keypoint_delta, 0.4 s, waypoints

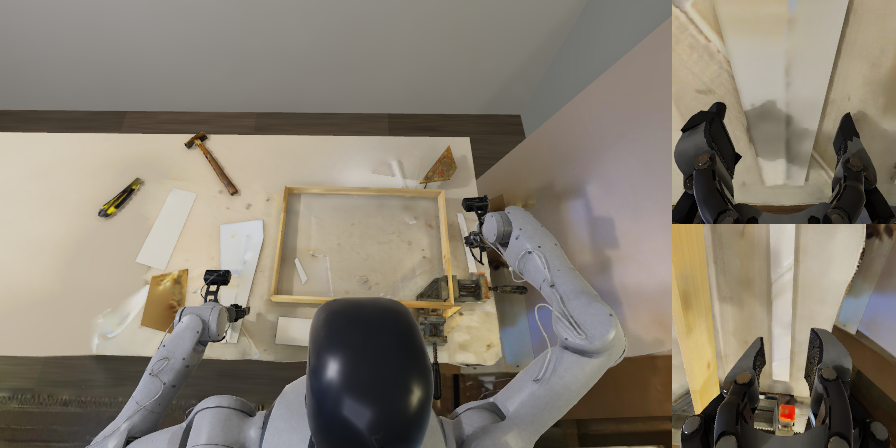R 411 1115 483, -3 97 25, 100 1 9, 37. L -319 1138 283, 0 93 36, 100 0 0, 88. Camera 1161, -1 90 44, 100 1 0

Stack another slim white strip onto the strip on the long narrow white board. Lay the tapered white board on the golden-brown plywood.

R489524530510504484501503480 L502506500493502496502500498
